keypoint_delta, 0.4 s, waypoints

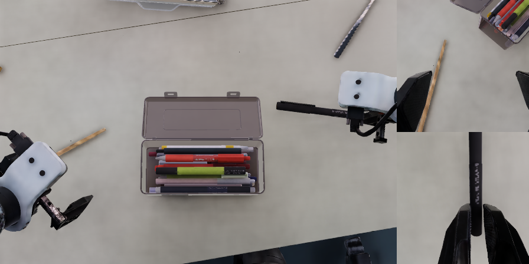R 243 775 190, -31 95 5, 16 0 99, 12. L -176 721 91, 47 77 43, 68 0 -74, 82. Camera 844, 0 98 21, 100 0 0

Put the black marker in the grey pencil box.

R497486498497499514495499491 L500500500503500497497500503
